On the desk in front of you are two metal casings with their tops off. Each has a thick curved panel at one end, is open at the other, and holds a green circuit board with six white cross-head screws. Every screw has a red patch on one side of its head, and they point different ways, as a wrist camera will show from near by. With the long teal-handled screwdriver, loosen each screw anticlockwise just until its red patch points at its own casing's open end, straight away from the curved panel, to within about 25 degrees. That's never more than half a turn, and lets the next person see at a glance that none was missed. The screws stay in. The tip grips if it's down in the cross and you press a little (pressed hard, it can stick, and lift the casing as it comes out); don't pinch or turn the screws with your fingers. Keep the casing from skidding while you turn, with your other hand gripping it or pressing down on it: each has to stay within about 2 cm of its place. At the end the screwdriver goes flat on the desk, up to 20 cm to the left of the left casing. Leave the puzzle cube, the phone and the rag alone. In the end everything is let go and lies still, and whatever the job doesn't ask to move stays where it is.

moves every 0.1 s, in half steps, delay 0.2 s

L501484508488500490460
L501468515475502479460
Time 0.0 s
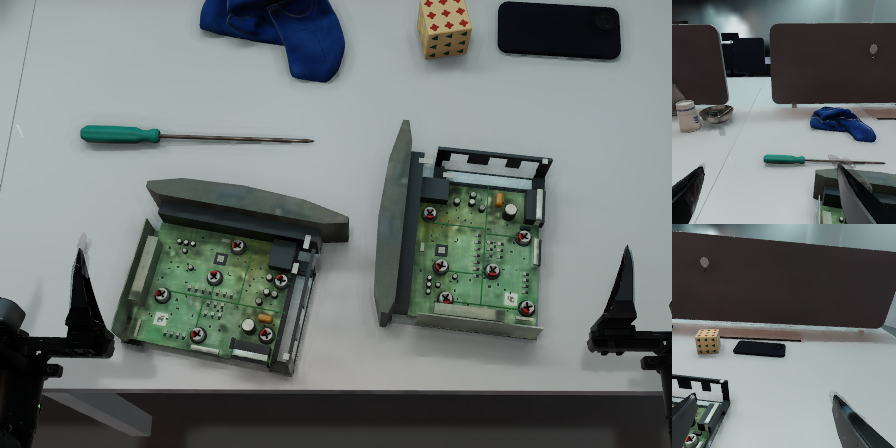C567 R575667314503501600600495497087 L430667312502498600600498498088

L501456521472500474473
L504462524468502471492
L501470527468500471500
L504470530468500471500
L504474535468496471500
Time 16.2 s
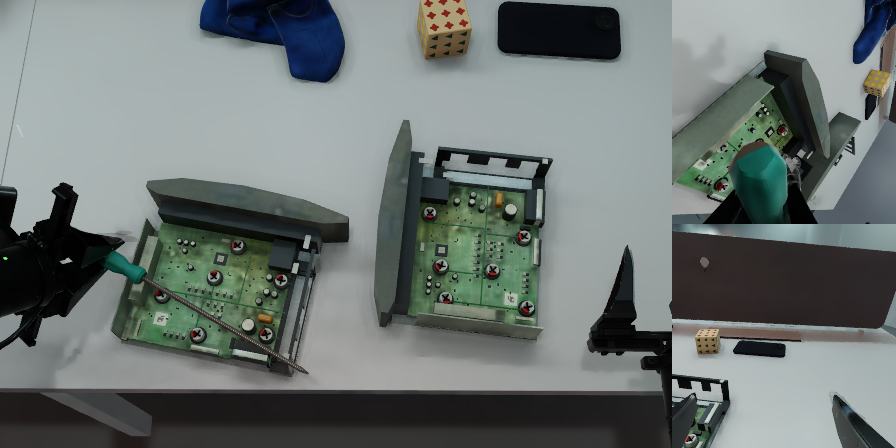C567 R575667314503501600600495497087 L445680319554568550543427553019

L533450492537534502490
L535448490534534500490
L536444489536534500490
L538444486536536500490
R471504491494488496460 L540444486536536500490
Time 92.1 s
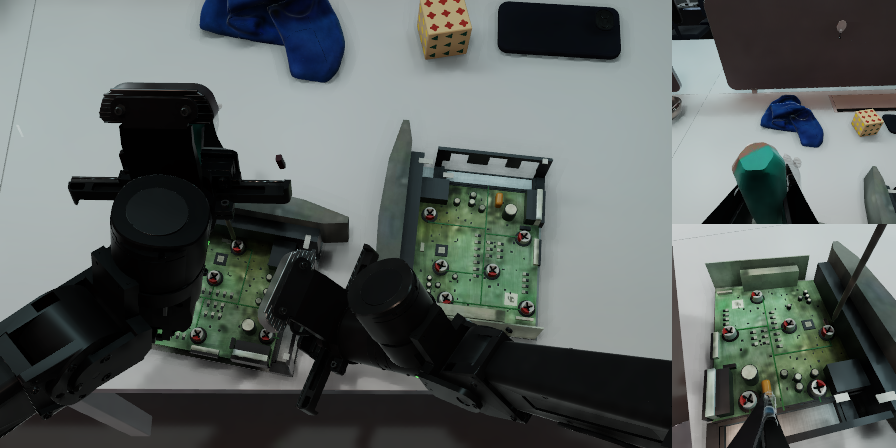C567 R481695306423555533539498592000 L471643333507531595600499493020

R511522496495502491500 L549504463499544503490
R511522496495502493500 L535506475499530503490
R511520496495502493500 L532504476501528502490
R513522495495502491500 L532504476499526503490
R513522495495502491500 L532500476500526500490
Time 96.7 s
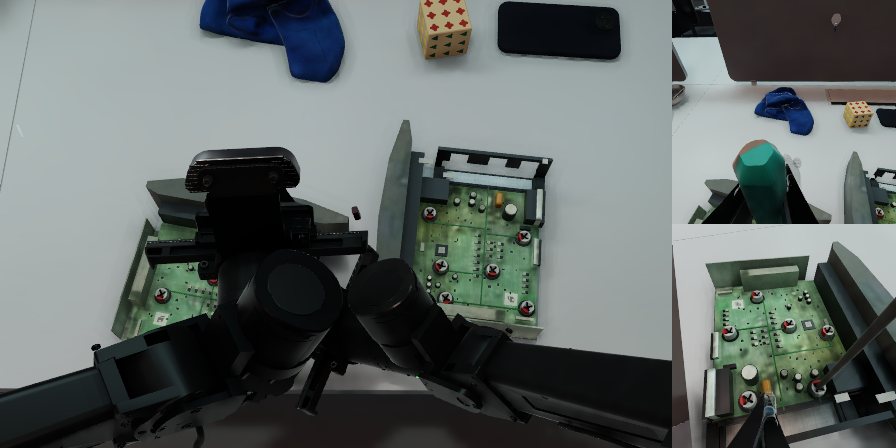C567 R481695306423555533539498592000 L484649324490529595600501510020

R513522495495502491500 L488514491497468499490
R511522496495502491500 L491514493497472499490
R511522496495502491500 L490514491497474497490
R511522496495502491500 L491506493497484497490
R513522495495502491500 L491496493497494497490
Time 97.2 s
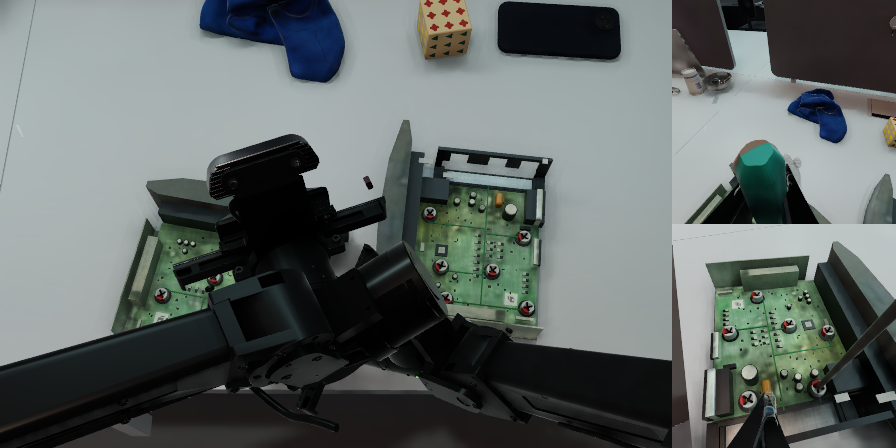C567 R481695306423555533539498592000 L483649325464529589593502536020

R511522496495502491500 L495488493
R511522496495502491500 L498480494
R511522496495502491500 L498486494
R511522496495502491500 L497494497
R511522496495502491500 L493494498503500508490
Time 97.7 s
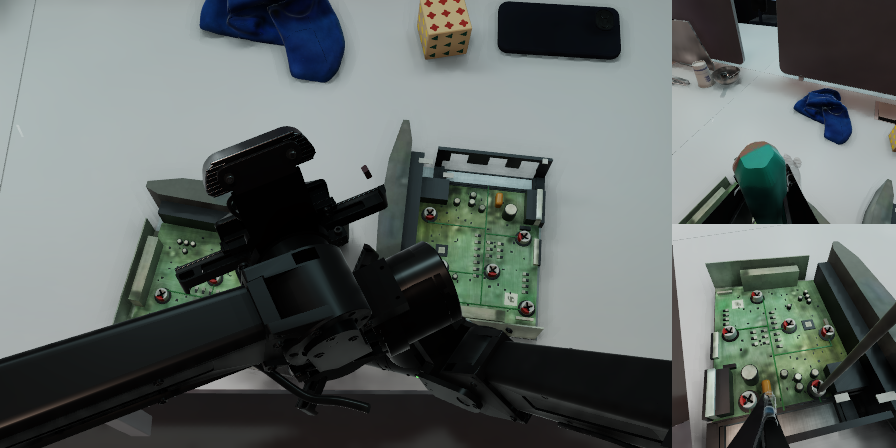C567 R481695306423555533539498592000 L483647324462532587591499541020

R513522495495502491500 L493494498503500508490
R513520495495502491500 L493492498503500508490
R511522496495502491500 L493492498503500508490
R511522496495502491500 L494492500503498508490
R513522495495502491500 L496492499504498505490
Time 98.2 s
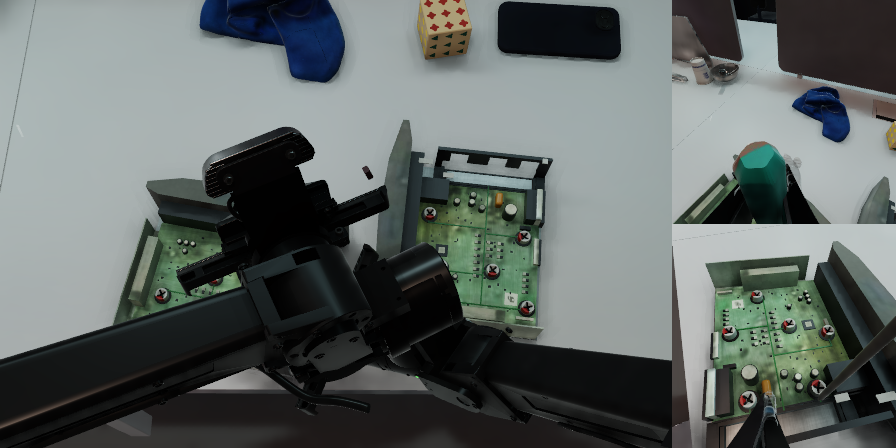C567 R481695306423555533539498592000 L483647323462533586591500541020

R513522495495502493500 L496496501
R511522496495502491500
R511520496495502491500
R513522495495502491500
R513522495495502491500
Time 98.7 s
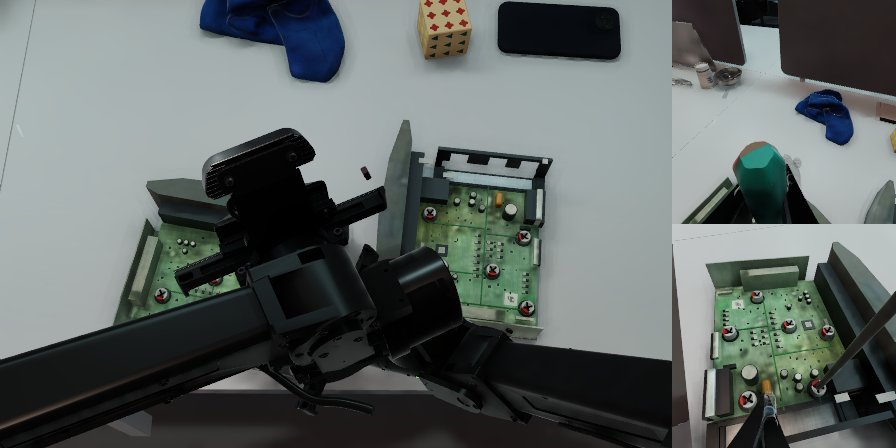C567 R481695306423555533539498592000 L483647323461531587591501541020

R511522496495502491500
R511522496495502491500 L500498500500510500490
R511522496495502493500 L503496501500518500490
R511522496495502493500 L510490503499526498490
R513522495495502491500 L514494503498530501490
R513522495495502491500 L520496503498538501490
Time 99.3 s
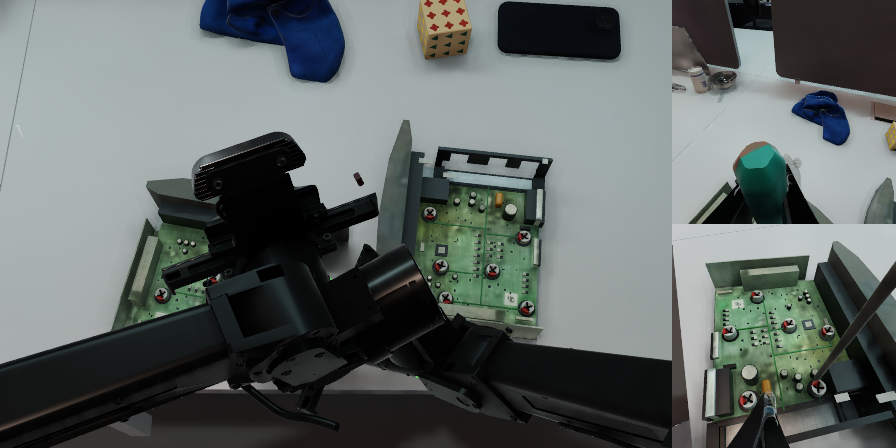C567 R481695306423555533539498592000 L481646323468529590594500534020

R513522495495502491500 L523492505497542499490
R511522496495502491500 L525490506499546498490
R511522496495502491500 L527494503499548498490
R513522495495502491500 L527496503499550498490
R511522496495502491500 L528494501501552496490
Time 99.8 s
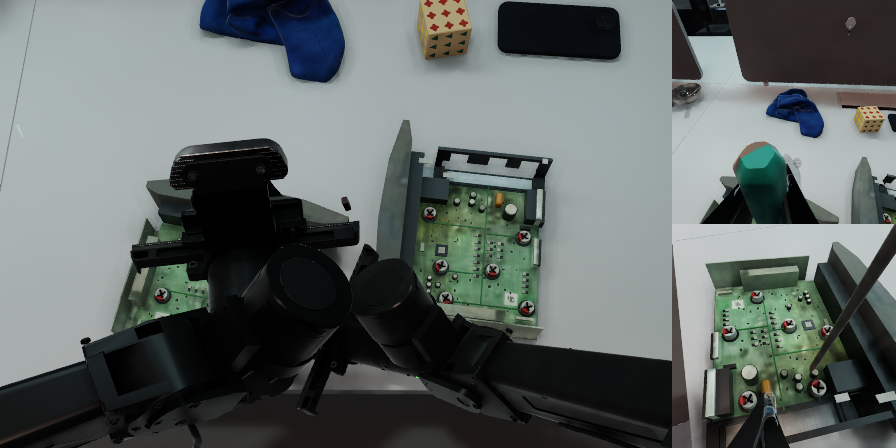C567 R481695306423555533539498592000 L481645323494530595600502506020

R511522496495502491500 L528492501501552496490
R513522495495502491500 L529492498502552495490
R513522495495502491500 L529492498502554495490
R511522496495502491500 L530492496502554495490
R511522496495502491500 L530488494502554495490
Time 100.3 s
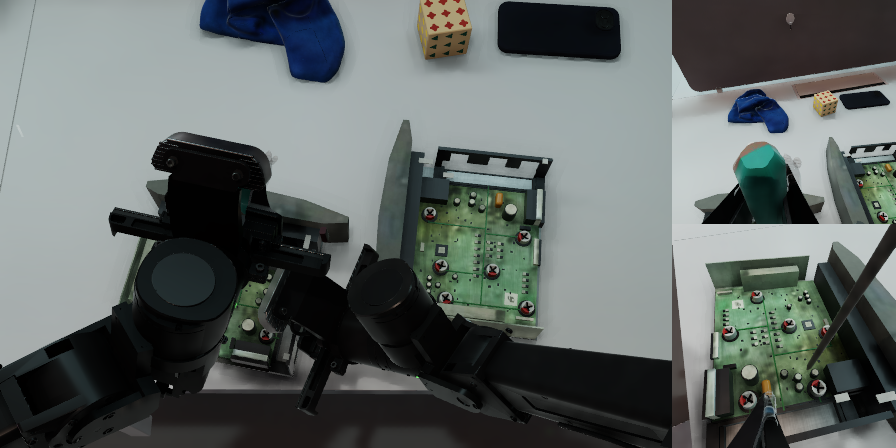C567 R481695306423555533539498592000 L482646322523532592597502475020

R511522496495502491500 L529488492502554495490
R511522496495502491500 L529488492502554495490
R511522496495502491500 L528492488502556495490
R513522495495502491500 L527490486502556495490
R511522496495502491500 L526488484504556494490
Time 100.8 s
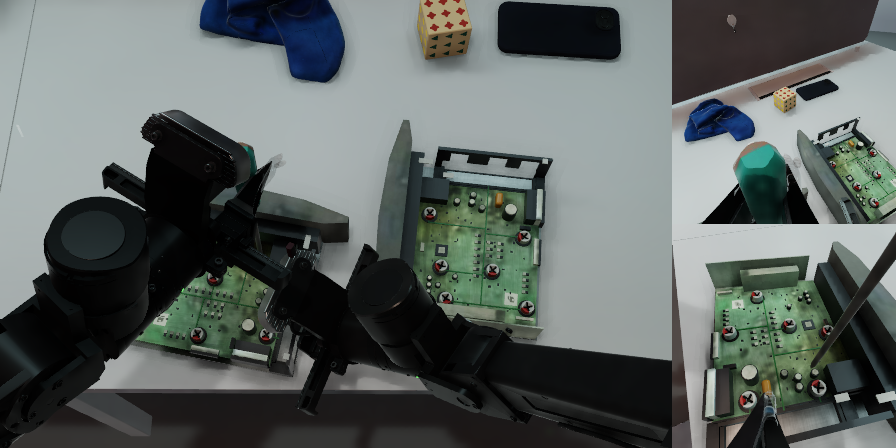C567 R481695306423555533539498592000 L483646323553533578583500444020

R511520496495502491500 L526488482504556494490
R513522495495502491500 L525486480504556494490
R513522495495502491500 L525484480504556494490
R511520496495502493500 L522484479504556494490
R511520496495502493500 L519486481504540494490
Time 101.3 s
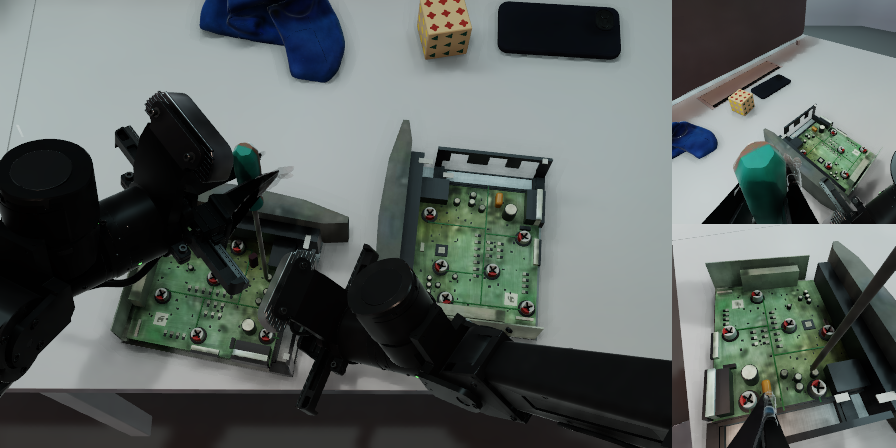C567 R481695306423555533539498592000 L484647322578534552556497417020

R513522495495502491500 L515486482506524494490
R513522495495502491500 L512484487506514494490
R511522496495502491500 L510484488504512494490
R511522496495502491500 L511484490504512494490
R511522496495502491500 L511484490504512494490
